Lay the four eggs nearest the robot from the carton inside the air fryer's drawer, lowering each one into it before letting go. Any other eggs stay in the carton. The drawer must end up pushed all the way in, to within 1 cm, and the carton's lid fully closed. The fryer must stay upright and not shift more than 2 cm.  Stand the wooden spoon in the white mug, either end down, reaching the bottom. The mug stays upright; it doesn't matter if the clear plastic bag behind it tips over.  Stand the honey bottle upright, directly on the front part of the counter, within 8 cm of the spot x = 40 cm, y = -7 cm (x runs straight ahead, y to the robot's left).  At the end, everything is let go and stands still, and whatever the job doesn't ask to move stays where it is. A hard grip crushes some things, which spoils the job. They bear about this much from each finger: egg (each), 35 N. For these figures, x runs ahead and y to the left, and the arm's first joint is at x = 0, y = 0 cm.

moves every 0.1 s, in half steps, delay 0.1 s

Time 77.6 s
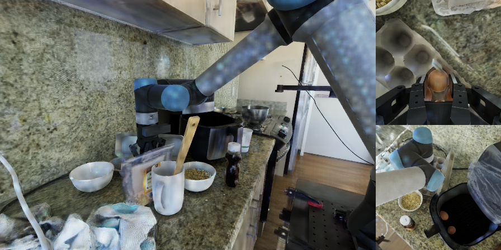C515 R465582406500600500423500437034

R498430500
R498428500
R498432500
R498450500
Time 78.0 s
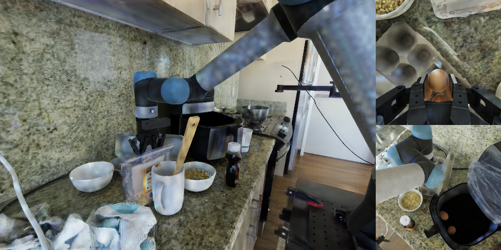C515 R465576406500600500423500437034

R498466500
R498478500
R498486500
R498490500
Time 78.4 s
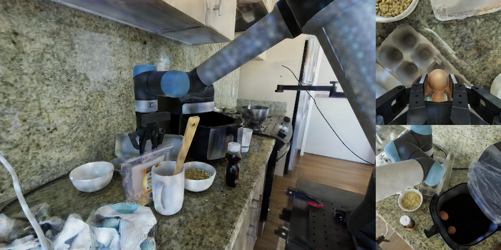C515 R465571406500600500423500437034

R498494500
hold
hold
hold
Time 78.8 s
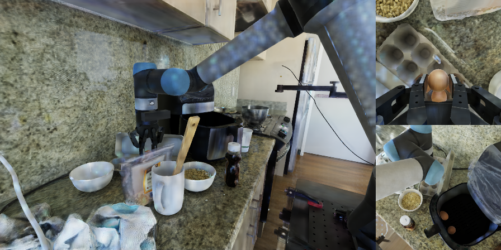C515 R465570406500600500423500436034

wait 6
R502490500
R502476500
R519448511502502500500
R536422521504502501500
R564392537508502503500
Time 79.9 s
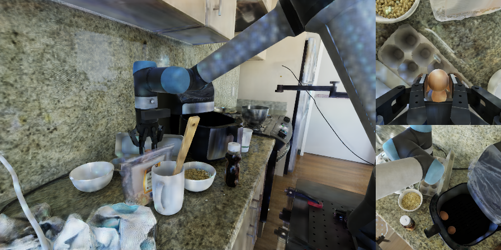C515 R465568406500600500423500437034

R588370550509502505500
R607356561511502508500
R620346567511504508500
R628348572511504508500
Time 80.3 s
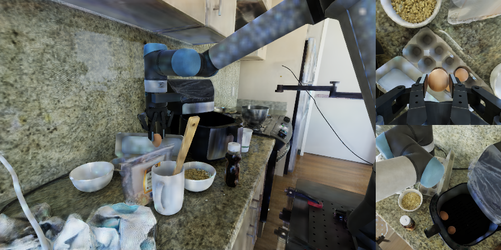C515 R474553412498600503422500437034

R631350574511504508500
R640374583513504508500
R647396592513504510500
R655428606515504510500
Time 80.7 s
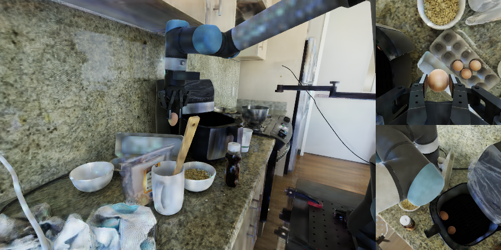C515 R489536421494599508421500439034

R662456617515502510500
R667474625515502510500
R670488630515502510500
R659508624513502510500
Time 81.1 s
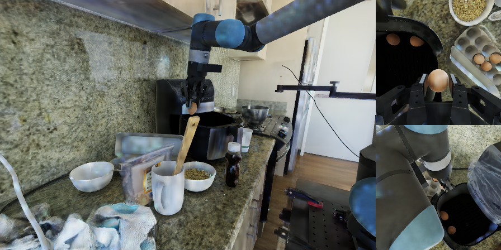C515 R507529435490598514420501440034

R646526616513502510500
R606570597509502507500
R570610578507502505500
R536644559
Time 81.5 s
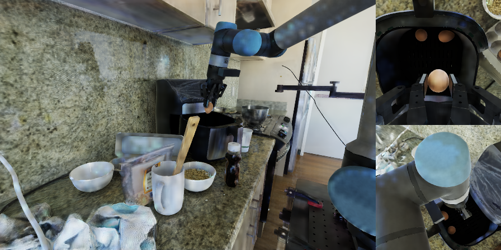C515 R524532449486597520420500441034

R512668544
R500664532
R493650525
R493624519
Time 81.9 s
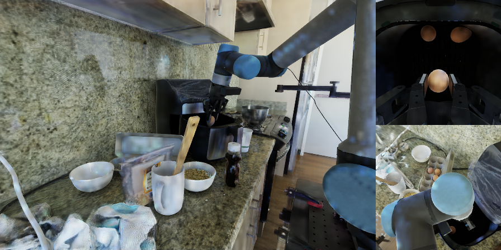C515 R527549455485596522419501441034

R492602515
R494580511
R495566509
R497546506
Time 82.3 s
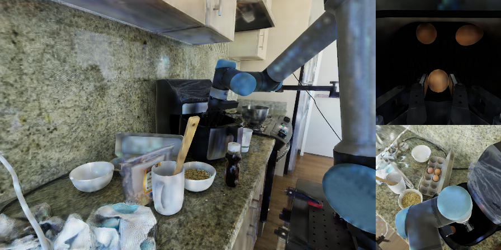C515 R526562458485596522419501441034

R498532502
R500520500
R500514498
R500510498
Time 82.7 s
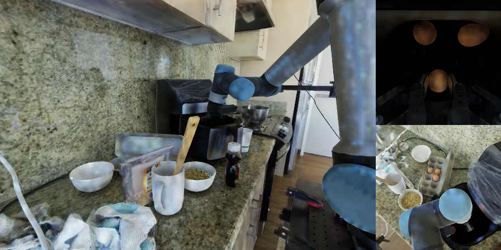C515 R525566459485596522419501441034

R502508498
R502508498
R502506498
hold
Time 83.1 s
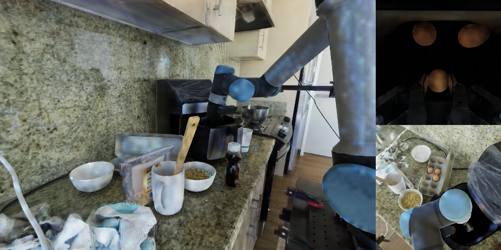C515 R525567458485597521419501441034

hold
hold
hold
hold
R500498502500500500512
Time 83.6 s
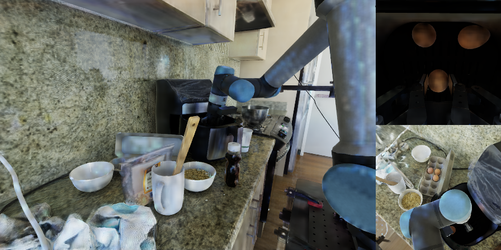C515 R525567458485597521419500441034

R500496500500500500512
R500496500500500500512
R500496500500500500512
R502482498
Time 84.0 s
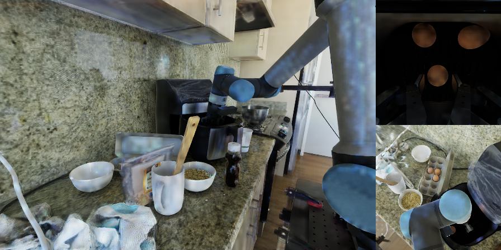C515 R525567458485597521419500441046

R505470495
R510434489
R512404483
R517364476
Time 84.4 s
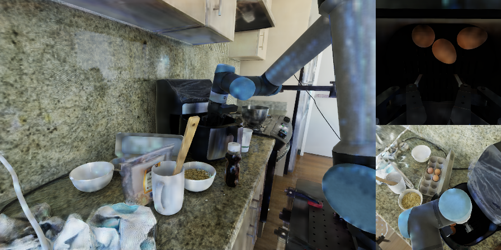C515 R526564457485597521419500441046

R520334470
R504332456500498500500
R485338444498498498500
R444378420495496495500
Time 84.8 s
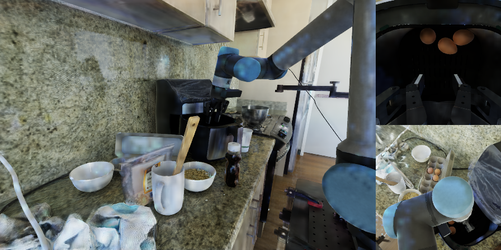C515 R528547454486597520419500441046

R407414399491496493500
R373448382487494490500
R352470369485494488500
R340496372485492488500
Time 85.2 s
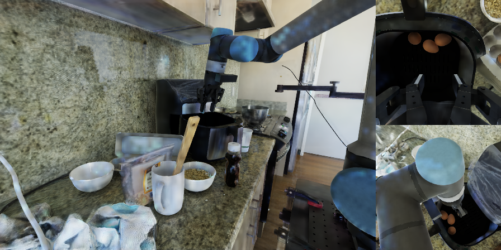C515 R518536443488598517420501439046

R335518375487492488500
R333550391489492490500
R333576405491492493500
R333600421493492495500
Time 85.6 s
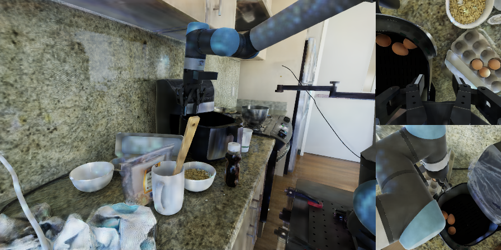C515 R499537429492599511422501437046

R334618431493492495500
R341632440495492495500
R346640447495492495500
R380642462496494497500
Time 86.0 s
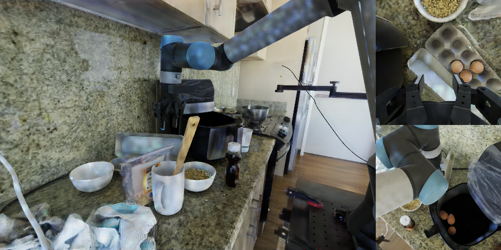C515 R480550420494600508425501434046

R413640474
R445618487
R467596493
R482564496
